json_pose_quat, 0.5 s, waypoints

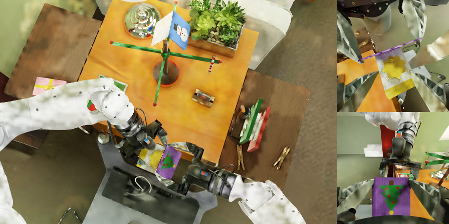R 312 -15 225, 0 96 -29, 100 0 -1, 95. L 323 33 174, -22 -52 -82, -93 38 1, 78. Camera 224 -60 1336, 20 9 -98, 39 -92 0
{"right": {"position": [0.312, -0.015, 0.225], "rotation": [0.424, -0.569, -0.565, -0.421], "gripper": 0.095}, "left": {"position": [0.323, 0.033, 0.174], "rotation": [0.250, 0.534, -0.791, 0.161], "gripper": 0.078}}

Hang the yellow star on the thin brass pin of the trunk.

{"right": {"position": [0.311, -0.015, 0.225], "rotation": [0.424, -0.570, -0.565, -0.420], "gripper": 0.054}, "left": {"position": [0.315, 0.017, 0.164], "rotation": [0.251, 0.530, -0.793, 0.165], "gripper": 0.072}}
